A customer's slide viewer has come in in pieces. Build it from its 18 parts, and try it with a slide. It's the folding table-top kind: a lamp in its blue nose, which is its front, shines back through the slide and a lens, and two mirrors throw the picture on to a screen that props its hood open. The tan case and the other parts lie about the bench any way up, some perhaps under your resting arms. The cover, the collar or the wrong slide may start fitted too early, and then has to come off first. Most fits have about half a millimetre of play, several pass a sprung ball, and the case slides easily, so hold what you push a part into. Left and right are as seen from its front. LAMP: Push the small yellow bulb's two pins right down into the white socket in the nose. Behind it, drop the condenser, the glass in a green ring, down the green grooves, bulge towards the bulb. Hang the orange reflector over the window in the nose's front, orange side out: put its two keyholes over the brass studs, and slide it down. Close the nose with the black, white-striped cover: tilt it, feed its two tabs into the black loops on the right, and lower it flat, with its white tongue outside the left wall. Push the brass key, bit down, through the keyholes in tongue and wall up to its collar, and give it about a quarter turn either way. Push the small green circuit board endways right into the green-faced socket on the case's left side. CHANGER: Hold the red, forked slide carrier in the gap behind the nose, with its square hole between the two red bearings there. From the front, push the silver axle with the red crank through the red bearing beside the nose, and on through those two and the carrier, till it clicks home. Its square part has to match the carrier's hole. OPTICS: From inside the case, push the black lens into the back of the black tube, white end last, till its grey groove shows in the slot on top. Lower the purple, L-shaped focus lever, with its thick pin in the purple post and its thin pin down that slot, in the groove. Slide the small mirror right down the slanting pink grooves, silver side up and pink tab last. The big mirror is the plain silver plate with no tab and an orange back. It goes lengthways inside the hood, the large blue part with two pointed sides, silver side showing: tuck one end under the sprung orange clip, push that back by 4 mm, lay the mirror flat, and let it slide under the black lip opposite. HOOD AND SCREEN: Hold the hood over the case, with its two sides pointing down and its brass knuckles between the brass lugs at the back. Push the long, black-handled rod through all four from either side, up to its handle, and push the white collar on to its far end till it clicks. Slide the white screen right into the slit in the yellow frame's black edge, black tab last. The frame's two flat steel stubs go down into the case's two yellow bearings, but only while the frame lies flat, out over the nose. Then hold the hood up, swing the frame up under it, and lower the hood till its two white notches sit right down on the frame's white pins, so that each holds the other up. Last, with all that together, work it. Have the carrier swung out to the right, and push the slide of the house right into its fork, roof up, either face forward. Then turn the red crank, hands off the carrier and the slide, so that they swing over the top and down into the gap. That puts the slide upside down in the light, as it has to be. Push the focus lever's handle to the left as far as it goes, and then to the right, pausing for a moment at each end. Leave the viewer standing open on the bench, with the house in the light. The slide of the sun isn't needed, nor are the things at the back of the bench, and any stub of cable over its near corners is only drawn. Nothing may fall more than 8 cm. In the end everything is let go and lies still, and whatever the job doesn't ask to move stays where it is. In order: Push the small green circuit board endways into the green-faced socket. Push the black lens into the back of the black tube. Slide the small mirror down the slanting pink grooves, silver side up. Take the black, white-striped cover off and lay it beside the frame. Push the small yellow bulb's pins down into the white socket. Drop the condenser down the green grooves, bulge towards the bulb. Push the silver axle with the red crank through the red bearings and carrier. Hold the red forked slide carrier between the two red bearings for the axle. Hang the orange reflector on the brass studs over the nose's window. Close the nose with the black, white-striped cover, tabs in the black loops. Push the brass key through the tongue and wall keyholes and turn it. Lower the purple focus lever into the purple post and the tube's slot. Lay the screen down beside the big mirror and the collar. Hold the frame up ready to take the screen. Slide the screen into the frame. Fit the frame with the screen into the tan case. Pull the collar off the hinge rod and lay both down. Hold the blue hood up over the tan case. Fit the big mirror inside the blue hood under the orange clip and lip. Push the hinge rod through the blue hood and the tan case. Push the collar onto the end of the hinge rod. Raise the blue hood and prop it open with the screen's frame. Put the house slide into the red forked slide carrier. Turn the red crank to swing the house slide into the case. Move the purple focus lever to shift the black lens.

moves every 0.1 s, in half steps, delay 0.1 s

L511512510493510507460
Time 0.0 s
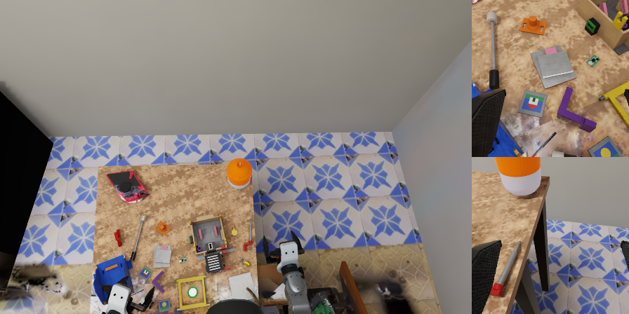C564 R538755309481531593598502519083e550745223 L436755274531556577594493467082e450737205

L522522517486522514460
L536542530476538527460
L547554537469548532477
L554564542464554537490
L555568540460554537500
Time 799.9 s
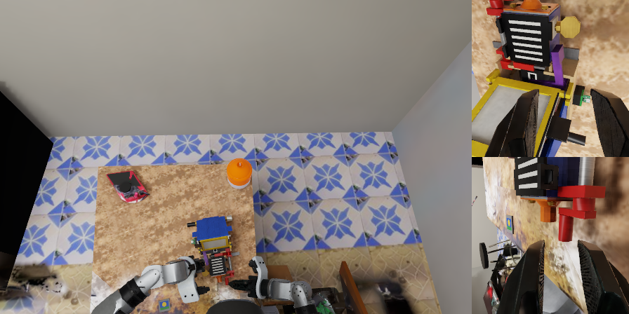C564 R502774274416552515554584511022e558743233 L477760285524595521405528483034e429716248

R529482498 L479506503499496508500
R525486498 L477506503499494508500
R518494499 L477506503499494510500
R516496500e522488499 L477504503499494510500
R516496500e524488500 L477504503499494510500e496486499
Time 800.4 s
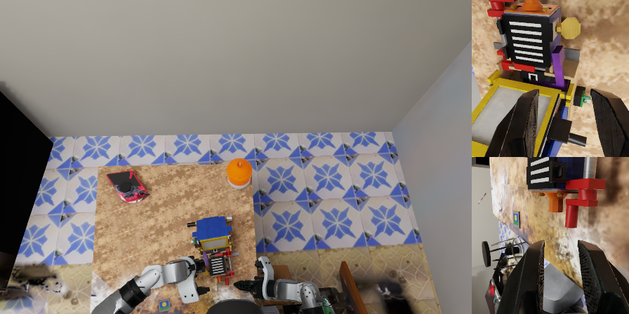C564 R506770273416551515553584511022e561742232 L477760285524595521405528483034e429716248

R516496500 L479504503499496508500
R512492500 L480506501499496508500
R516496498 L482506501499496508500
R516496500 L479506503499494508500
R512500502 L479504503499494508500
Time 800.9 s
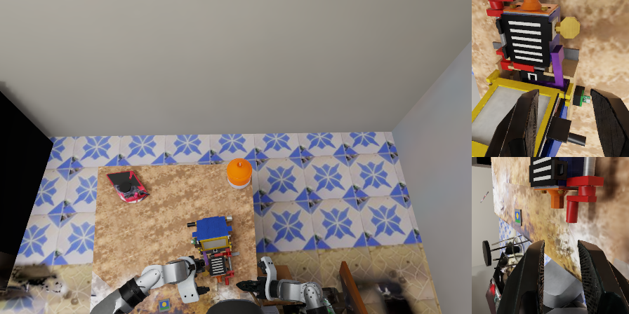C564 R508769273415551515553584511022e564740232 L477760285524595521405528483034e428714249

R510502501 L479504503501494508500
R510504501 L479504503501496508500
R510504503 L477504503501496508500
R510506503 L475506504499496510500
R510506501 L475506504499494510500
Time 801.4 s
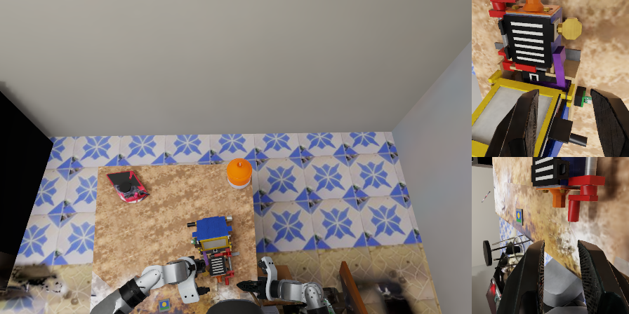C564 R508768272415551515553584511022e565740231 L477760285525595521406528483034e428714249

R510506503 L477506505499494510500
R510506503 L479506505499494508500
R510506503 L479504503499494508500
R510506503 L479504503499494508500
R510506503 L479504503499494508500
R510504501 L479506503499496508500
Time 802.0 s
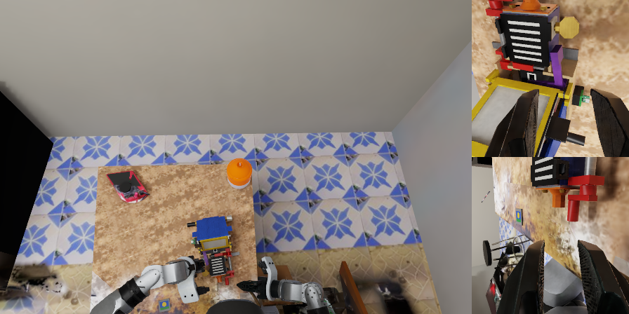C564 R508768273415551515553584511022e565740231 L477760285524595521405528483034e428714249

R506504501 L479506503501496508500
R504502501 L483504504499496506500
L483504504501496506500
L483502506501496506500
L485502506501496506500
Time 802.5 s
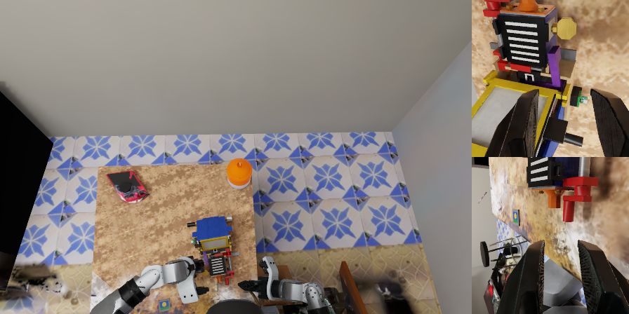C564 R509769273416552516554583511022e565740231 L476760285523595521405527482034e428714248

L485502506501496506500
L485502506501496506500
L485502504501496506500
L485502506501496506500
L487502504501498506500
L487502504
L489502504
L489502504
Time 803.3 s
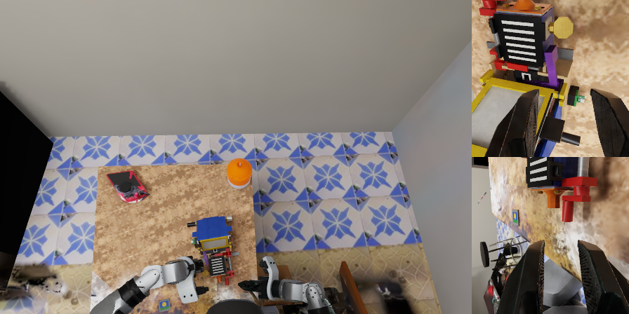C564 R509769273416553516554583511022e565740231 L475760285522595521405526482034e428714248

L489502504
L489502504
L491502505
L491502505
L492502503
L492502503
L492502503
L492502503
L492502503
L492502503
L492502503
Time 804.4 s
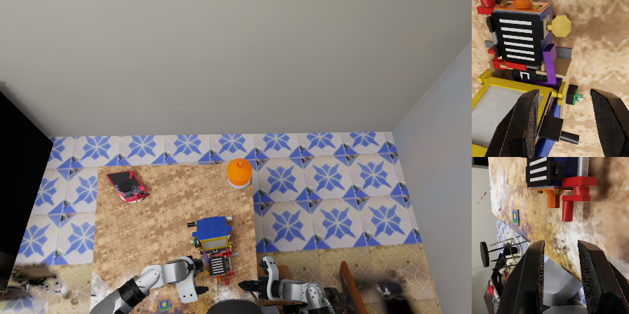C564 R509769273416553516554583511022e565740231 L475760285521596521405525482034e428714248

done
